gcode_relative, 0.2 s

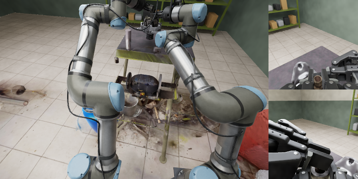R 768 0 1112, 70 68 -21, 70 -72 1, 31. L 769 -2 1134, 66 -64 -39, -70 -71 0, 15. Camera -96 37 1331, 68 5 -73, 9 -100 2

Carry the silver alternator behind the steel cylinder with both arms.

T1 G91 G1 X4.1 Y11.0 Z0.5 A0.0 B0.0 C0.0 S0.5
T2 G91 G1 X3.9 Y11.1 Z-0.1 A0.0 B0.0 C0.0 S0.2
